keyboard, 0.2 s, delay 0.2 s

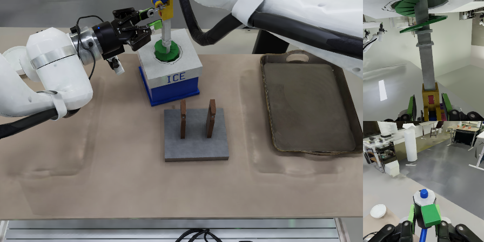R -52 308 705, -61 34 71, 76 0 65, 31. L -63 566 650, 89 -7 46, -46 0 89, 43. Camera 858, 1 86 51, 100 -2 0

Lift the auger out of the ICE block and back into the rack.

R> x31 L> d7 w4
